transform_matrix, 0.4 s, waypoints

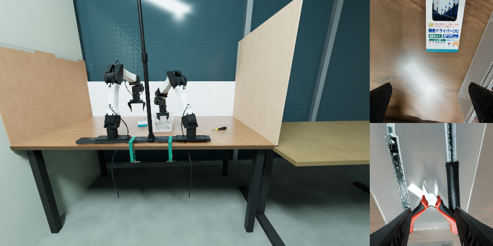R 292 -37 51, -4 -3 -100, 4 -100 3, 52. L 330 180 151, 6 1 -100, 24 -97 0, 91. Camera -893 -193 369, 97 -2 -26, -2 -100 0
right matrix: 0.999 0.037 -0.038 0.292 0.036 -0.999 -0.029 -0.037 -0.039 0.028 -0.999 0.051; gripper: 0.052
left matrix: 0.969 0.241 0.060 0.330 0.240 -0.971 0.014 0.180 0.061 0.000 -0.998 0.151; gripper: 0.091

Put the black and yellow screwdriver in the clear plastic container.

right matrix: 0.992 -0.128 0.006 0.297 -0.128 -0.992 0.004 -0.046 0.006 -0.005 -1.000 0.133
left matrix: 0.969 0.241 0.061 0.331 0.240 -0.971 0.015 0.180 0.062 0.000 -0.998 0.151; gripper: 0.092
